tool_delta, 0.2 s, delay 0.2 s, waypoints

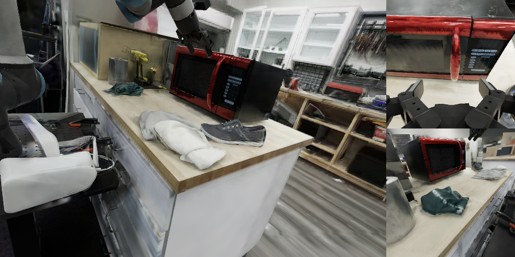R 28 -5 761, 52 67 53, 72 0 -70, 85. Camera 267, 7 37 93, 98 -19 0

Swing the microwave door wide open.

R500504519517500484500
